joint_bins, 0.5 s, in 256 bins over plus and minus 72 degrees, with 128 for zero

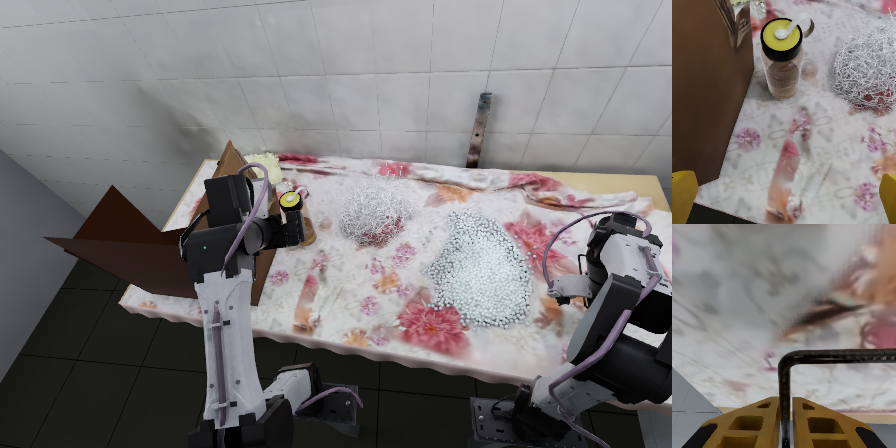R joints -27 94 62 -58 23 -104, 225 -413 77, -15 -35 -92, 97 -24 -7, 5. L joints 13 65 90 -73 3 2, 263 283 333, 66 11 -74, 16 -99 0, 94. Camera -114 5 870, 57 21 -79, 12 -98 -17

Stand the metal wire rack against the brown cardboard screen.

128 128 128 128 128 127 0 128 128 128 128 128 128 255
